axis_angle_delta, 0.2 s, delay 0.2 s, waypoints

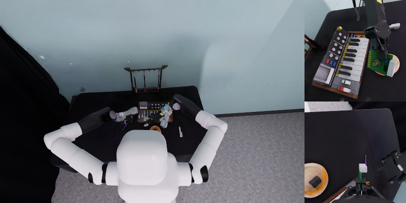R 409 -4 176, -23 74 -64, 30 68 67, 3. L 450 116 167, 38 -55 -74, -92 -26 -28, 48. Camera -148 -30 1257, 57 1 -82, -1 -100 -1

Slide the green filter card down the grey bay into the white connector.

right position: 0.0 0.1 0.2; rotation: 0.57 0.73 0.38 0.2; gripper: 0.0
left position: -0.1 0.0 0.1; rotation: 0.37 -0.55 -0.74 43.5; gripper: 4.8
